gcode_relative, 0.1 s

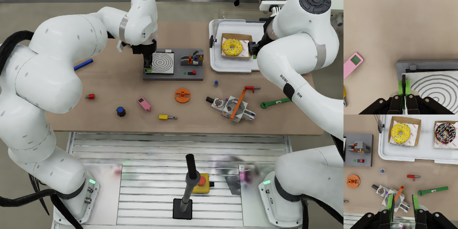R 368 -268 291, 31 2 -95, 7 -100 0, 36. L 462 138 60, -16 1 -99, 99 0 -16, 7. Camera -208 25 1051, 42 1 -91, 2 -100 0

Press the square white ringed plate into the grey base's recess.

T1 G91 G1 X0.0 Y0.0 Z0.0 A0.0 B0.0 C0.0 S36.4
T2 G91 G1 X2.1 Y0.4 Z-0.9 A-0.2 B-0.3 C0.0 S0.0
